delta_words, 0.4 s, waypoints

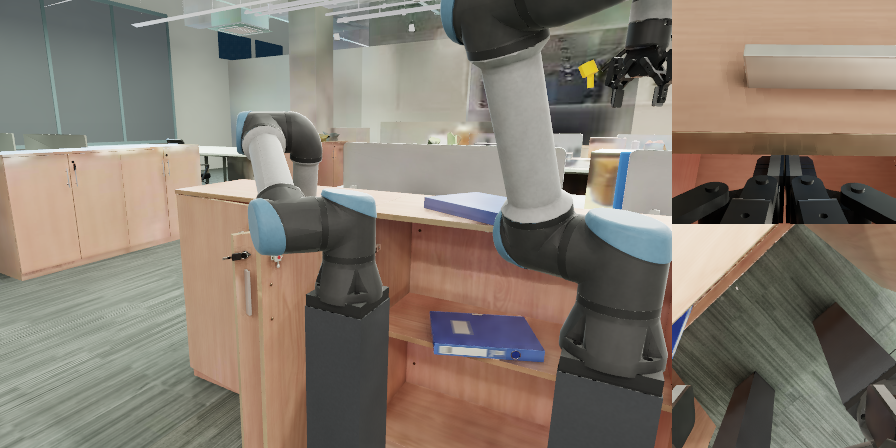R 620 -39 943, -3 100 0, 28 1 -96, 85. L -300 505 1598, -27 1 96, -1 -100 1, 1. Camera 678, 0 22 97, 100 0 0

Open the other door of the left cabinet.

R right 0 L left 20 up 5 near 20 cw 2 close 1
